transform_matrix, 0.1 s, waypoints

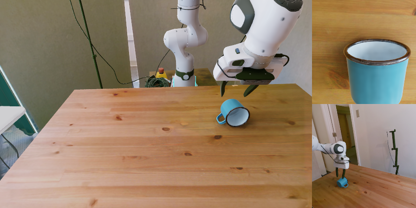R 517 103 117, -35 -5 -93, -1 -100 5, 84. Camera 1097 -179 480, -83 -1 -56, 2 100 -5
matrix: 0.935 -0.013 -0.354 0.517 -0.031 -0.998 -0.046 0.103 -0.352 0.054 -0.934 0.117; gripper: 0.084

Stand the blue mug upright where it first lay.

matrix: 0.860 0.010 -0.510 0.547 0.007 -1.000 -0.006 0.112 -0.511 0.002 -0.860 0.112
